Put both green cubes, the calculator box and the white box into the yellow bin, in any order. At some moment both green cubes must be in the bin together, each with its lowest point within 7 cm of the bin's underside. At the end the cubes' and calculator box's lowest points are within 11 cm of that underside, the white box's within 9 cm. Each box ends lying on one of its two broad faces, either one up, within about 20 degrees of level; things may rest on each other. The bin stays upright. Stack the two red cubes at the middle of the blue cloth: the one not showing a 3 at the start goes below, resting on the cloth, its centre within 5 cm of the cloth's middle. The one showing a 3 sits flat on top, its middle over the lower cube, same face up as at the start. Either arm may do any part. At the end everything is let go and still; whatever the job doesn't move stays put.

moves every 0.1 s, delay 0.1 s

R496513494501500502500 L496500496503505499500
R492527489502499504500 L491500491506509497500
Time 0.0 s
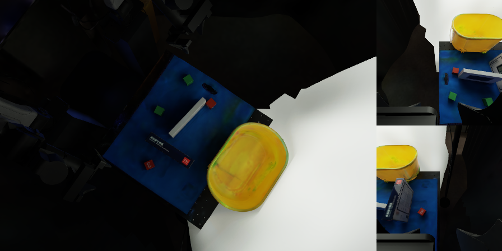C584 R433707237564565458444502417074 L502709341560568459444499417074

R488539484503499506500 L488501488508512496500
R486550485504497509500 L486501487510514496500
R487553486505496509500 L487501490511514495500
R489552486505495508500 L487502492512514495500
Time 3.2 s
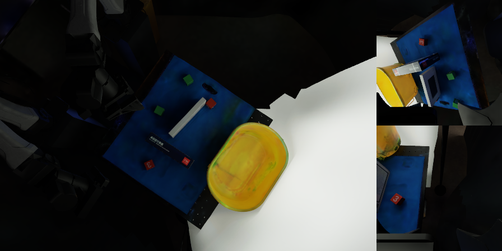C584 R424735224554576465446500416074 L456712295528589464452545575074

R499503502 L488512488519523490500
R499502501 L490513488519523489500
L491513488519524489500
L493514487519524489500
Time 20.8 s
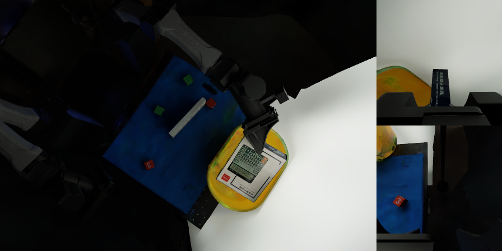C584 R427736227550580468439507421074 L550700255554520418472413460028

R511494511512517502500 L499548487517501493490
R509496512513518503500 L493549480517502494490
R511496513513516503500 L488543477515502494490
R514495514514517503500 L488543480514503496490
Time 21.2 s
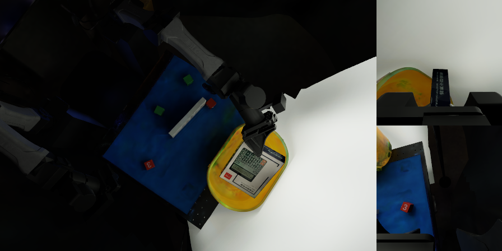C584 R432735230544585471427515433074 L551715252556528422466422447027

R515494516515519503500 L491544485513503498490
R512495513512516503500 L498534492510502498490
R513495515513517503500 L501530498509501500490
R513495516515519504500 L501526501508500501490
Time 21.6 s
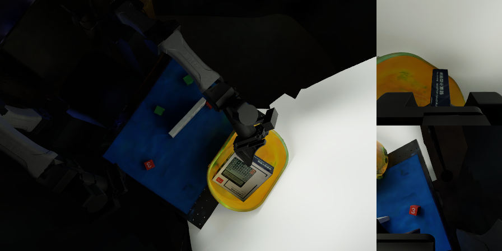C584 R437733233539589476418521447074 L547726247553534423463427442027

R517494518517521504500 L501516501506500500490
R520494519517522504500 L500509501504501500490
R518494521518523504500 L499502499503501499520
R518494522519523504500 L497498498503501499520
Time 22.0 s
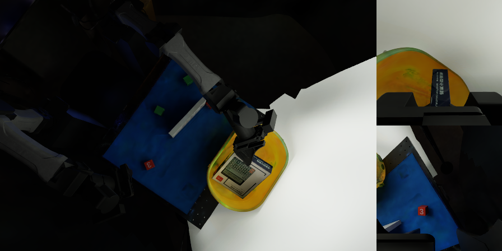C584 R442732236533593482410525465074 L548729247554537424464428440028

R518495522519524504500 L497500498503501500520
R519495523520523504500 L498509501505501501500
R521494525520523504500 L503511507505499501500
R522494526520523504500 L508512511504498501500
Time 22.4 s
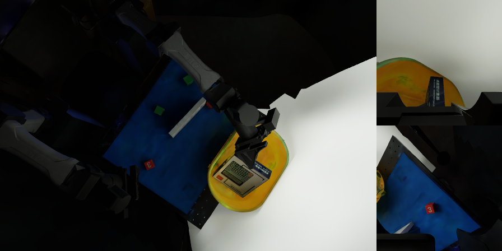C584 R448731240527596490404526489074 L549721246556530423461427443048

R522494526520523504500 L511506514503496500500
R522495526521523504500 L513497516501495499500
R522496526521523504500 L509480520501496499500
R523496526520522504500 L503461522
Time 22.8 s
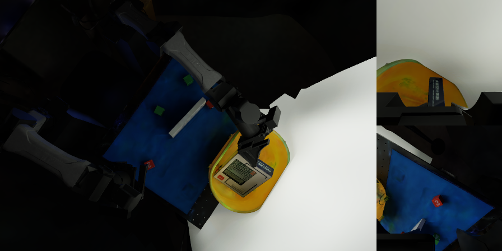C584 R455731246523597502404522514074 L553724248558530424463427443048

R517496521515517503500 L498458517
R517497520514515502500 L488458523505502497500
R517497518514515502500 L480467530511505497500
R519498517513514502500 L476481534516506498500
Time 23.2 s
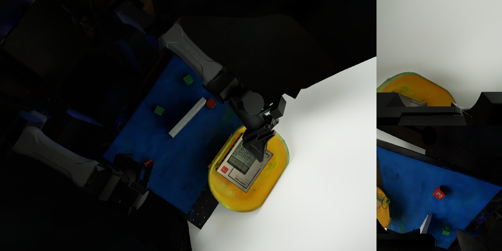C584 R460731251521597513408515535074 L553708253561524424460427445048

R521501519514514502500 L473498539520508498500
R521502521514514502500 L470515542523509499500
R521503521514515502500 L467529544525510501500
R523506522513514502500 L465533543524510501500
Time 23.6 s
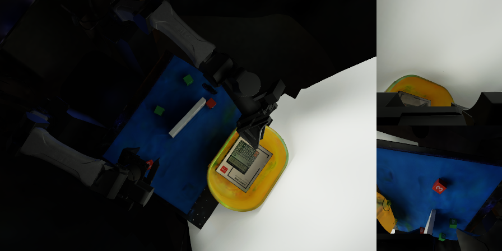C584 R464732254521596520412509547074 L547700263559527424453434441048

R525510522512513502500 L464533543523510500500
R527514523511512501500 L463531543522510499500
R521512518508509501500 L463527543521510499500
R514508511506506500500 L464526543520510498500
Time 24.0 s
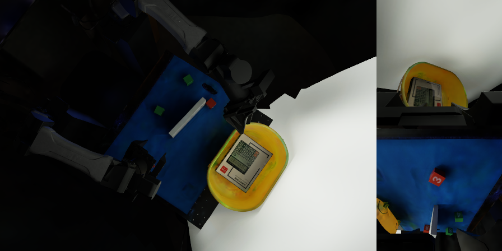C584 R470735260522594526418503557074 L539705274555537425448445435048

R508504506504504500500 L464527544520510499500
R505503504503502500500 L463530544520510499506
R503503504 L463531544520510500506
R503504504 L462533545520510500500
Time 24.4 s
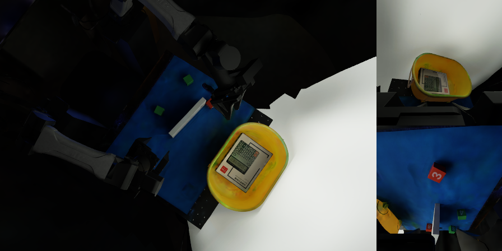C584 R472735261523593528420502560074 L530708285552543426441455433052

R503504504 L462533545520510500505
R503504504 L462534545520510500500
R502504504 L462534545520510501500
R502504504 L461534545521510501505
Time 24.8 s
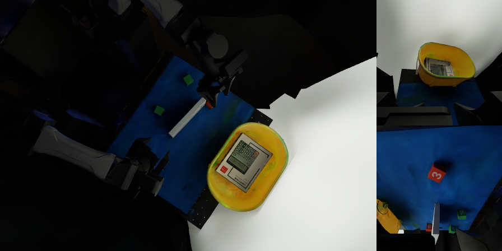C584 R472735261523593528420502560074 L520712298549549428434467432059

R502503503 L461535545521510501505
R502503503 L460536546521510501500
R502503503 L461538547521510501505
R502503503 L461540547521510501505
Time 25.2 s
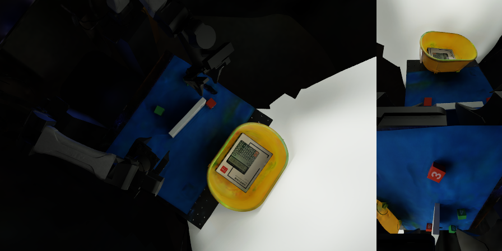C584 R472736261523593528420501560074 L512716307547555431429477434065

R502503503 L462540547522510501500
R502502503 L471534536518508503500
R502502503 L473537535519508502500
R502502503 L472541536520509502500
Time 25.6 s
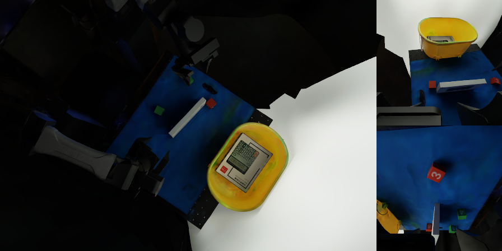C584 R472736261523593528420501561074 L504721316544560433424486437069

R502502503 L468546540521509501500
R502502503 L473539534519508502500
R502502503 L479536526517507503500
R502501502 L485535520516506505500
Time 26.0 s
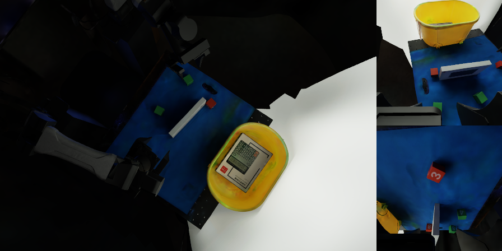C584 R472736262523593529421501561074 L499729323542566438420495440069

R502501502 L485537518515505506500
R502501503 L486538517515505506500
R502501502 L486538515514504507500
R501500502 L487535514513504507500
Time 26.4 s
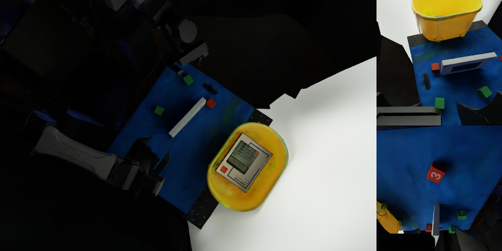C584 R472736262523593529421500561074 L498734325541569441419497441069

R502500502 L487531512512504506500
R502500502 L487529511512505505500
R501500502 L487529511511505505500
R502500502 L487529512511505506500
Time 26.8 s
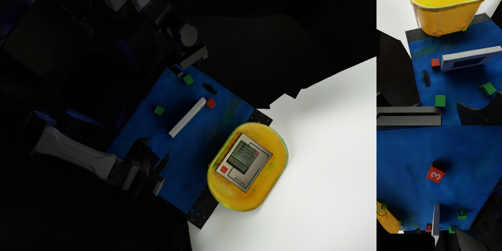C584 R472736262523593529421500561074 L498737326540572443419499442069

R502500502 L487526512511504506500
R502500502 L488523512510504506500
R502500502 L488520512510504505500
R502500502 L488519511509504505500
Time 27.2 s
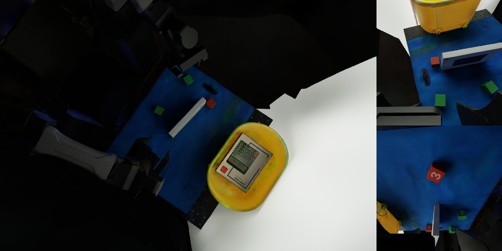C584 R472736262523593529421500561074 L497739326539573444418499442069

R501500502 L488520511509503505500
R501499502 L488520511509503505500
R501499502 L487520511509503505500
R501499502 L487520512509504506500
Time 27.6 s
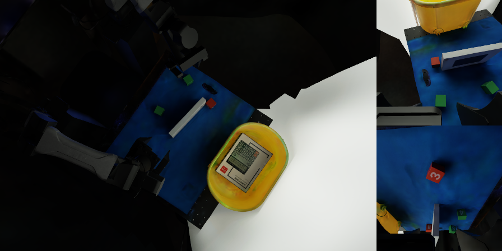C584 R473737262522593529421500561074 L498739326540573444418500442069

R501499501 L486520512509504506500
R501499501 L487520511509504506500
L487520512510503506500
L487520512510503506500
L487520512509503506500
L487520512509503506500
L487520511509504506500
L487520512509503506500
L487520512509503506500
L487520512509503506500
L487520512509503506500
L487520512509503506500
L487520512509503506500
L487520512509503506500
L487518511509503506500
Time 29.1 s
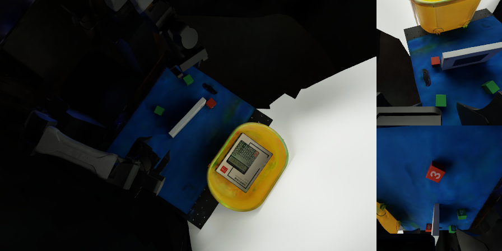C584 R473737262522593530420500561074 L497740326539573444418500443069

L488515510508503505500
L490510508506502504500
L493506506504501503500
L494505505503501503500
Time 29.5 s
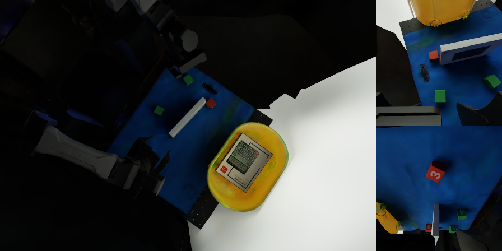C584 R473737262522593530420500561074 L496743328536577447417500444069

L494505505503501503500
L494505504503501503500
R509509508500499500491 L494505505503500503500
R517518517500498500491 L495504504503500502500
R516518516 L495504504503500502500
